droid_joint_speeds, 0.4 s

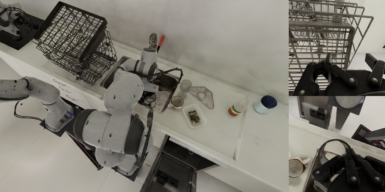R joints 11 -28 0 -151 0 107 -8, 292 -246 470, -28 -7 -96, -32 95 3, 7. L joints 3 -37 42 -136 6 130 41, 352 653 638, 49 2 -87, 0 100 2, 89. Camera -160 -481 1370, 45 24 -86, 47 -88 0

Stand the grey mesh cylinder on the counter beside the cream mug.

[-0.16, 0.15, -0.21, 0.05, -0.19, 0.07, -0.25, 0.99, 0.00, 0.00, 0.00, 0.00, 0.00, 0.00, 0.00, 0.00]
